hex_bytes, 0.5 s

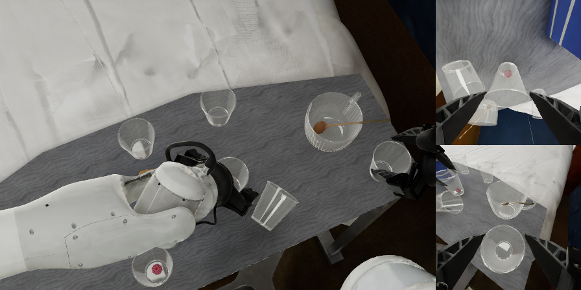R 312 908 337, -57 71 41, 58 0 81, 81. L 22 908 307, 34 82 47, -81 0 59, 81. Camera 967, 0 93 37, 100 0 0

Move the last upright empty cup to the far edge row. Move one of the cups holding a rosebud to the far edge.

7FA7FD81C7EC8018121F38037FD8197FA80C8041EC
